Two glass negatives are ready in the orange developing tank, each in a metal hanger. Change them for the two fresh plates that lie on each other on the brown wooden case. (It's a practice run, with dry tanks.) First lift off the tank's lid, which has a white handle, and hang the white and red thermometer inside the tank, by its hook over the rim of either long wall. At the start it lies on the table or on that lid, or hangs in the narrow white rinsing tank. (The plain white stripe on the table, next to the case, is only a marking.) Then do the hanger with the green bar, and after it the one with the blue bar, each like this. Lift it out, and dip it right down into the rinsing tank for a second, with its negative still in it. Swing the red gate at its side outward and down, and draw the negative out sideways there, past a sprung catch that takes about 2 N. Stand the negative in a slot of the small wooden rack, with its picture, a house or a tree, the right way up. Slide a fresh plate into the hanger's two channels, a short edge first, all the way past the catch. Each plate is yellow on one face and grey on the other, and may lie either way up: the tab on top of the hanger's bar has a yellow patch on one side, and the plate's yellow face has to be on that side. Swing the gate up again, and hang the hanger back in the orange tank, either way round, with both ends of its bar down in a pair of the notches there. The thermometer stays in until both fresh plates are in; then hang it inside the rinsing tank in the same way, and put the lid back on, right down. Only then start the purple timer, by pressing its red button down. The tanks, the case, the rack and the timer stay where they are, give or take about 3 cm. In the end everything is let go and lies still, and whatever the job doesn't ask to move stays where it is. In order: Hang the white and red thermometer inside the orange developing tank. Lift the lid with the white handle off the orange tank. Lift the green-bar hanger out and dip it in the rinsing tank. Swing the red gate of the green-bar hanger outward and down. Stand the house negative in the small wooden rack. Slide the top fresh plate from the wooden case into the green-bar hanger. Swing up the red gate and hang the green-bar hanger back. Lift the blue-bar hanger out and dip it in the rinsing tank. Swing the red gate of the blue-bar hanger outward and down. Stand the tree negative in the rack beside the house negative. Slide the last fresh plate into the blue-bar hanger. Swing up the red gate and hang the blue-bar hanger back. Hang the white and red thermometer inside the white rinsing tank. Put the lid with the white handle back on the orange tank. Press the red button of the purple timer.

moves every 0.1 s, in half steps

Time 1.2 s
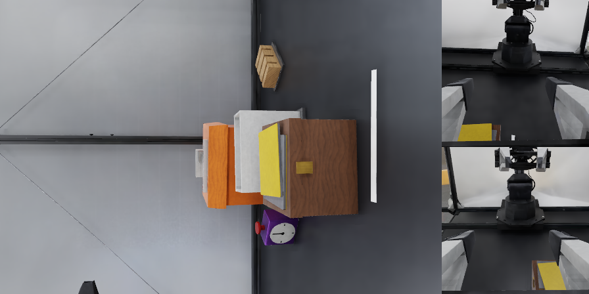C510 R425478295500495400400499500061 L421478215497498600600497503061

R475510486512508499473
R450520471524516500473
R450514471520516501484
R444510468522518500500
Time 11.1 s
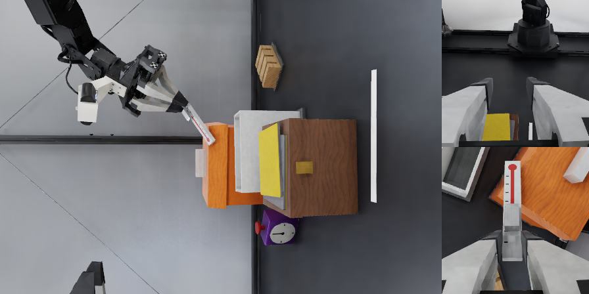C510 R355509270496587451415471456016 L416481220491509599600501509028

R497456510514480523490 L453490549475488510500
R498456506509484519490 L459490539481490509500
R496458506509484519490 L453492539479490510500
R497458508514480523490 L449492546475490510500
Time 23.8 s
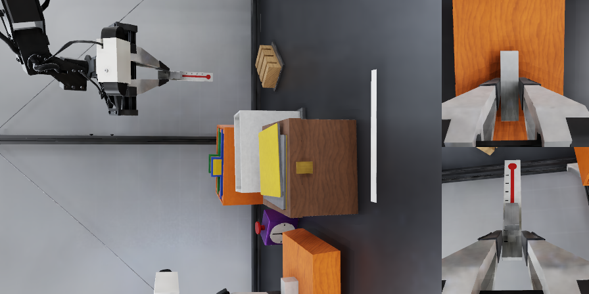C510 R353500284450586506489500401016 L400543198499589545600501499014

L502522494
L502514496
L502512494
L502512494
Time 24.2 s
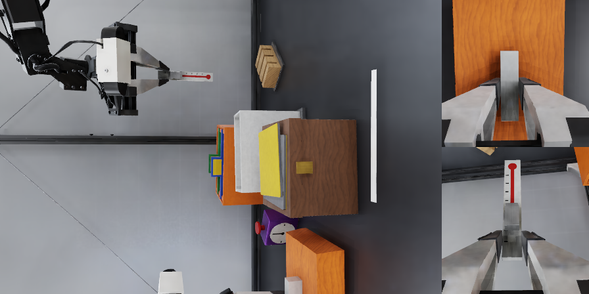C510 R353500284450586506489500401016 L400544199499589545600501499014

L502510496
L502510494
L502508496
L500506496
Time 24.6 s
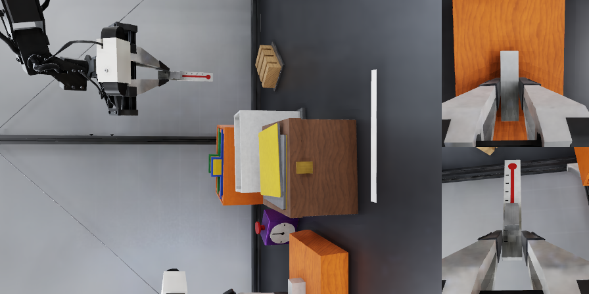C510 R353500284450586506489500401016 L400545198500590544600501499014

hold
hold
hold
R500500470
R502498440
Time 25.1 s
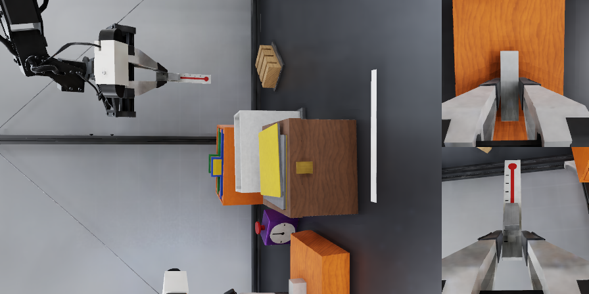C510 R353499282450586505489499401016 L400545198500590543600501499014

R502502420
R504508414
R504510412
R502508414504500500490
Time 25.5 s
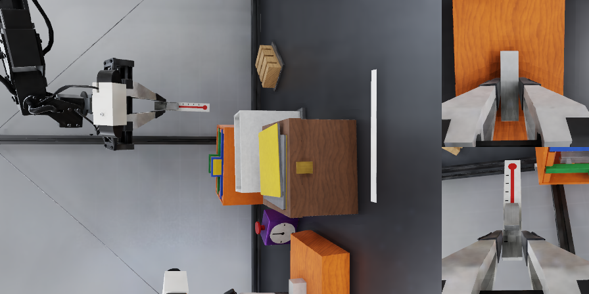C510 R353499270449586505489499401016 L400545198500590543600501499014

R504508414
R502506414
R502504416
R504518446
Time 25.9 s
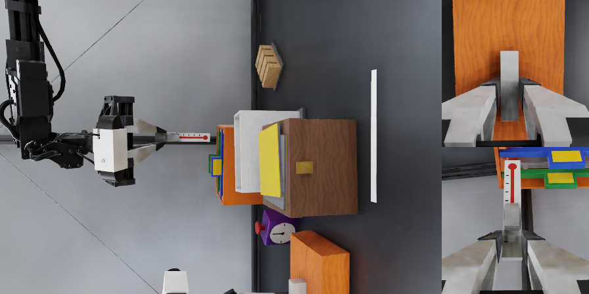C510 R353499255450586506489500401016 L400545198500590543600501499014

R504532476
R503546490
R502560496
R502548500
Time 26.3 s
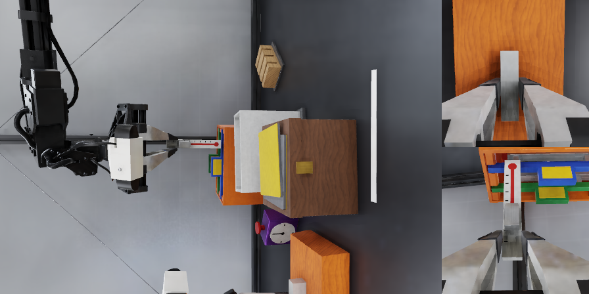C510 R353505252449586505489500401016 L400545198500590543600501499014

R504546502
R506544502
R506544502
R506536502
